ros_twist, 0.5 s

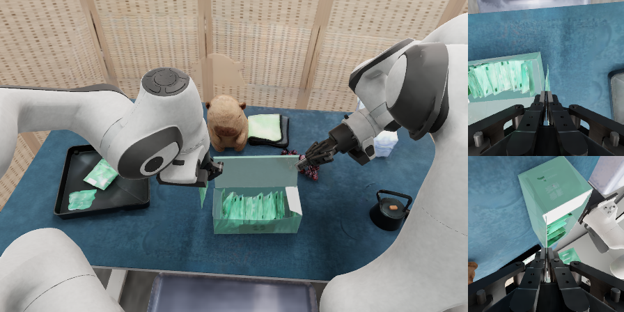R 448 -175 154, -35 80 -49, -85 -6 52, 2. L 316 95 231, 18 -9 -98, 7 99 -7, 1. Camera -129 15 832, 66 0 -75, 4 -100 3

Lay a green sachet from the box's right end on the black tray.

right_twist: {linear: {x: 0.014, y: 0.000, z: -0.002}, angular: {x: 0.00, y: -0.01, z: 0.06}}
right_gripper: {position: 0.000}
left_twist: {linear: {x: 0.160, y: 0.155, z: -0.048}, angular: {x: 0.44, y: 0.34, z: 1.09}}
left_gripper: {position: 0.000}
